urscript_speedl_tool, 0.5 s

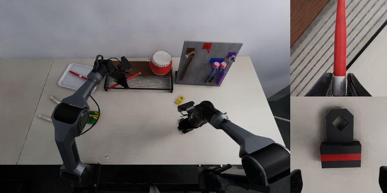R 215 777 222, 0 100 -1, 91 1 41, 82. L -135 723 473, 23 93 27, 59 9 -80, 13. Camera 850, -2 89 45, 100 2 0

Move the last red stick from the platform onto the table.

speedl(in_tool([0.000, 0.000, 0.000, 0.00, 0.00, 0.00]), a=5) # right
rq_move(35) # right
speedl(in_tool([-0.138, 0.153, 0.038, -0.62, 0.11, 0.60]), a=5) # left
rq_move(255) # left
